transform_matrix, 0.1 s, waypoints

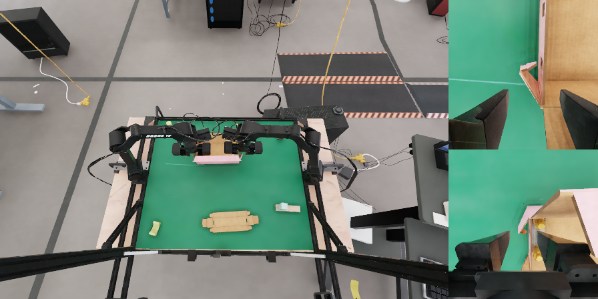R 101 -88 90, 0 2 -100, 0 100 2, 40. L 93 164 89, 0 0 -100, 2 -100 0, 42. Camera -302 -5 1027, 41 1 -91, 1 -100 -1
right matrix: -1.000 0.000 0.004 0.101 0.000 1.000 0.021 -0.088 -0.004 0.021 -1.000 0.090; gripper: 0.040
left matrix: 1.000 0.021 0.000 0.093 0.021 -1.000 0.004 0.164 0.000 -0.004 -1.000 0.089; gripper: 0.042

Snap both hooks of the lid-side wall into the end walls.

right matrix: -1.000 0.008 -0.003 0.096 0.008 1.000 0.011 -0.083 0.003 0.011 -1.000 0.088
left matrix: 1.000 0.008 -0.001 0.092 0.008 -1.000 0.000 0.164 -0.001 0.000 -1.000 0.088; gripper: 0.041
